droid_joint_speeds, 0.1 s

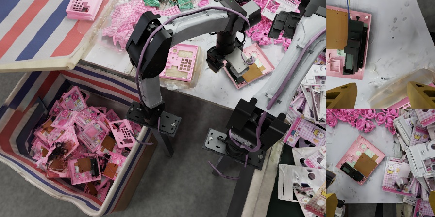R joints -13 76 97 -84 -7 -11, 270 -200 299, 46 2 -89, 0 -100 -2, 94. L joints -36 96 78 -70 4 83, 244 -29 121, -2 -8 -100, -88 48 -2, 54. Camera -226 -91 863, 30 24 -92, 39 -91 -12

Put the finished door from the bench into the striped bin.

[0.00, 0.00, 0.00, 0.00, 0.00, 0.00, 0.00, -0.04, 0.37, 0.27, 0.04, -0.05, 0.22, 0.38]
